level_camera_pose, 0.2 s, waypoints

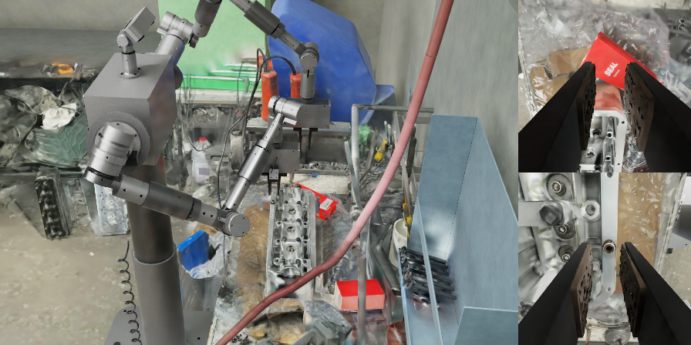R 46 1108 1526, 0 100 0, -100 0 6, 17. L 149 1053 1698, 0 100 0, 100 0 -6, 19. Camera 1301, 0 56 83, 100 0 0
R512777631500600500400500506017 L537763675500600500600500494019

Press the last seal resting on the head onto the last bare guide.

R512778631500600499400500507019 L537763675500600500600500495019
